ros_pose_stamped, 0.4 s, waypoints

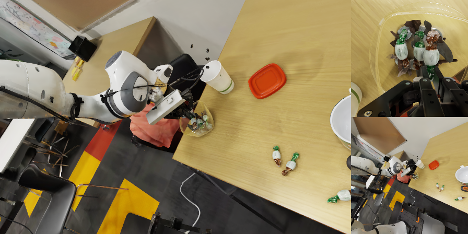R 569 60 56, -1 0 -100, -54 84 0, 12. Camera 229 -514 604, 37 71 -60, 26 -70 -67
pose: {position: {x: 0.5695, y: 0.0596, z: 0.0565}, orientation: {x: 0.282, y: -0.959, z: -0.001, w: 0.003}}
gripper: {position: 0.0120}

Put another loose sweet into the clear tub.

pose: {position: {x: 0.5672, y: 0.0598, z: 0.0564}, orientation: {x: 0.281, y: -0.960, z: -0.001, w: 0.003}}
gripper: {position: 0.0000}
